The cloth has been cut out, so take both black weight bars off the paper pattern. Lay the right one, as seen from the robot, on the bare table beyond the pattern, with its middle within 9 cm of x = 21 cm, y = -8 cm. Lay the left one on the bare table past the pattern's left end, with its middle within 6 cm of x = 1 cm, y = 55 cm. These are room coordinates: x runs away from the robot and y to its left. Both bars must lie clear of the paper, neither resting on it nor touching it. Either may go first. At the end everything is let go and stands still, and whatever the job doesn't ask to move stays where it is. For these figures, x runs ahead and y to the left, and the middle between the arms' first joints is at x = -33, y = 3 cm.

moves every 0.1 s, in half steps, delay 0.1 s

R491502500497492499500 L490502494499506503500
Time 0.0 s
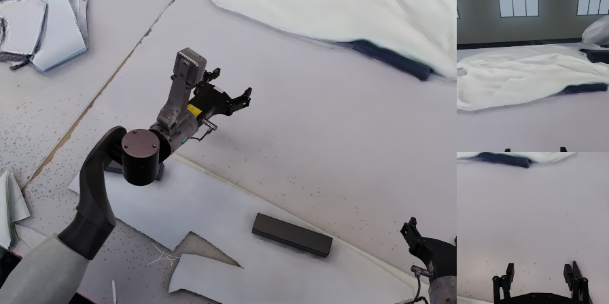C564 R586677300528559576594500466071e548668179 L501678375558528577580500440071e417670260

R484504500497486499500 L480502488497510506500
R473504501495474496500 L461504483496516514500
R464508502493466495500 L452504476495522516500
R454512500490458494500 L433508471492528523500
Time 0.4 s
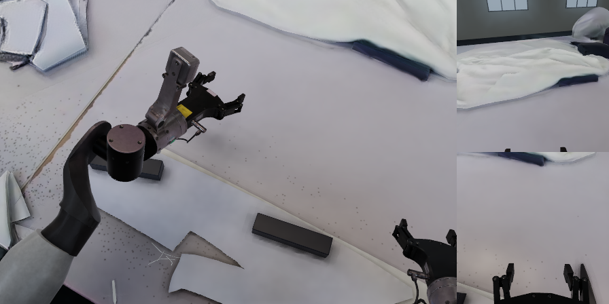C564 R580678300515561577598498483071e558663176 L496678371564534568572503431071e407667262

R448512501488450495500e611432482 L423510465491532525500
R447512500487446493500e617420492 L417508466493534529500
R453512499487446489500 L418510463493536529500
R448512501488446491500 L418510463491536528500
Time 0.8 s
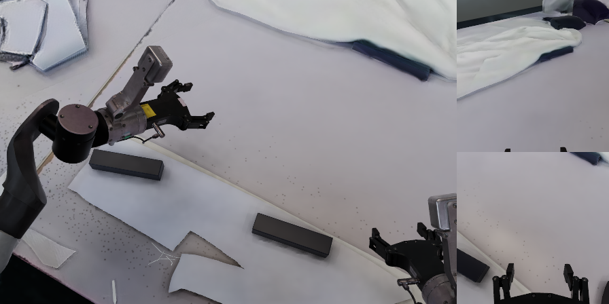C564 R569680301491567574599495516071e575652174 L483680364571549551554509416071e391658266

R451510502489448492500 L416512464491534528500
R450510505489448492500 L415512467491534528500
R450508505491448491500 L416512464491536528500
R448506506491448491500 L416512464492536527500
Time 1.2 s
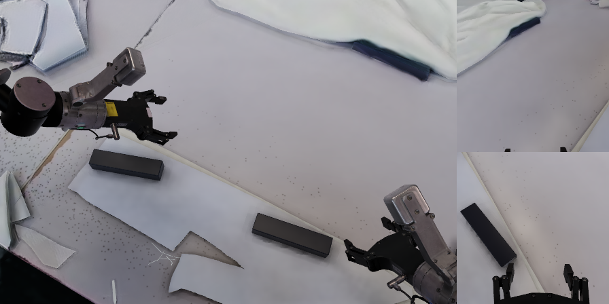C564 R557683300468573560585495552071e587642182 L468682356571565528528510405071e377642272

R450508505489448492500 L418512463492534527500
R448506509490446494500 L416514464491534530500
R446506510492446493500 L417512466491536530500
R455504509493454495500 L427510472491530525500
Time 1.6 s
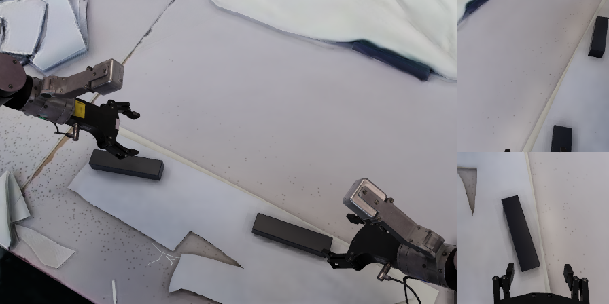C564 R544686300450579535555497584071e592637198 L450684347560580503497506400071e369624277

R460502506493462495500 L438510475493524520500e489422525
R472502507495472496500 L454508480494518515500e491428521
R476502506496478497500e507472542 L461510483494514515500
R491502505499490498500e509474525 L480506488498508508500
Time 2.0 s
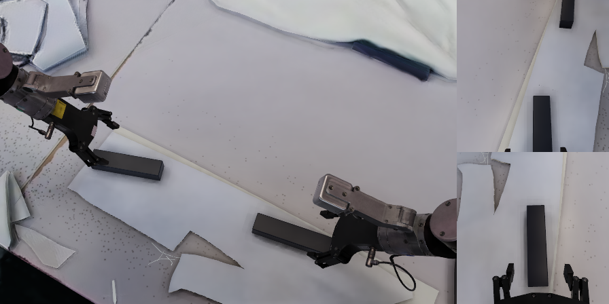C564 R537687300445581520535500594071e592635208 L441686342550586492483501401071e367613281

R502500503 L494502497
Le500490504
Le500490504
hold
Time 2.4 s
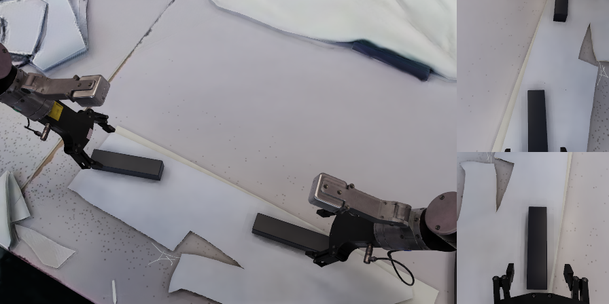C564 R538687301446582520534500594071e593633211 L440686342549587492482501402071e367611281

hold
hold
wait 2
R485516506500500500485 L513518495500500500486
R473532508500500500486 L525534491500500500486
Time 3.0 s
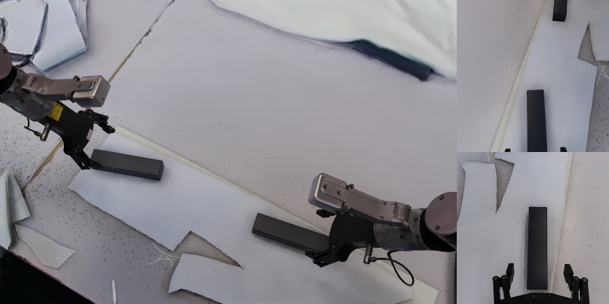C564 R537687301446582520534499594069e593633211 L440687342549587492482501402069e367611281

R467538507498500501490 L525536488497500499489
R481524504e500496512 L519518496
R486518503e501490511 L518514499e505510504
R491516505 L514516501e506506506
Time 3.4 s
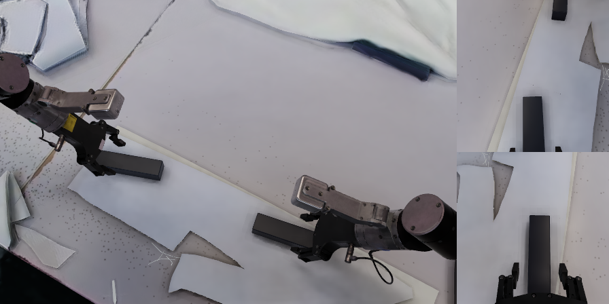C564 R532693302446582520534500594057e591635213 L444692340549586490481500402057e369615282

R489518504 L512518498
R489516504 L510514501
R490514503 L510514501
R490514503 L510512501
